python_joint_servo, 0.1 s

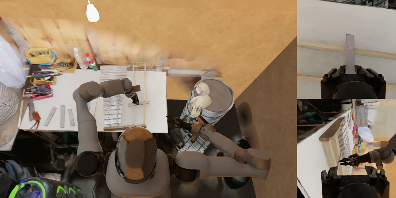R joints -26 5 -57 108 -48 23 33, 369 -182 181, 43 87 -25, 9 23 97, 74. L joints 149 75 -67 -70 -80 20 33, 554 40 58, 4 -29 -96, -99 -15 0, 26. Camera -115 -30 1385, 47 -1 -88, 2 -100 2
right.servo_j([-0.452, 0.087, -0.999, 1.882, -0.835, 0.394, 0.575])
right.gripper.move(0.074)
left.servo_j([2.593, 1.305, -1.161, -1.216, -1.401, 0.357, 0.574])
left.gripper.move(0.026)

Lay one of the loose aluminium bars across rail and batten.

right.gripper.move(0.075)
left.servo_j([2.562, 1.294, -1.164, -1.242, -1.403, 0.371, 0.585])
left.gripper.move(0.041)
